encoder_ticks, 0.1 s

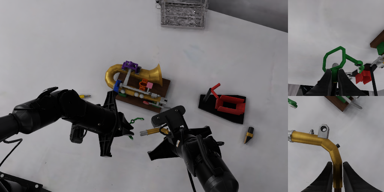R joints 36 96 -55 5 32 -8, 279 -59 99, 26 26 -93, 69 -73 -1, 11. L joints -29 89 -46 -53 36 -93, 255 60 123, 15 -57 -81, 96 28 -1, 8. Camera 91 -45 899, 32 12 -94, 34 -94 0
2456,3141,1424,2103,2410,1959,11,1722,3062,1530,1447,2463,995,8

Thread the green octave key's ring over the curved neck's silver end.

2472,3144,1401,2086,2425,1985,0,1710,3066,1516,1448,2452,984,0
